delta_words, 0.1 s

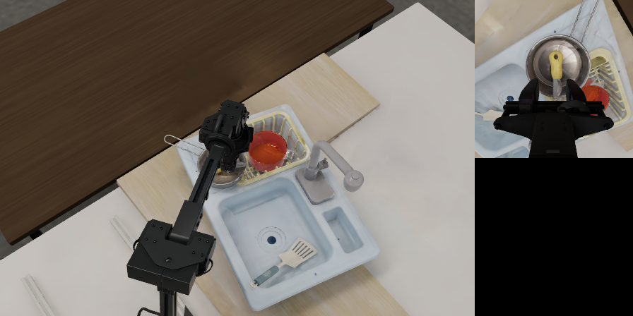R -13 865 522, -5 100 4, 7 -3 100, 39. Camera 1026, 0 86 51, 100 0 0

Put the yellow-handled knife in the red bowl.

R left 4 down 5 away 4 tipnear 1 cw 1 tipleft 2 close 1
